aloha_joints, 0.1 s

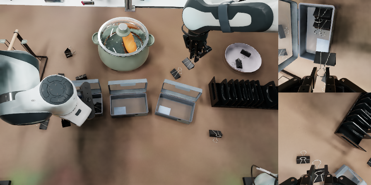R joints 39 22 -12 -105 2 114 81, 512 -268 164, -19 -14 -97, -81 -55 23, 22. L joints -11 -4 -42 -152 29 143 0, 290 249 118, 23 24 -94, -94 -20 -28, 21. Camera -8 2 863, 45 -4 -89, -2 -100 4
[-0.198, -0.078, -0.734, -2.656, 0.501, 2.492, -0.005, 0.24, 0.685, 0.387, -0.214, -1.833, 0.036, 1.992, 1.420, 0.24]

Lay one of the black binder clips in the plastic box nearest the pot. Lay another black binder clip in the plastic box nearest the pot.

[-0.186, -0.052, -0.731, -2.636, 0.544, 2.501, 0.015, 0.00, 0.685, 0.367, -0.197, -1.852, 0.046, 2.010, 1.376, 0.00]
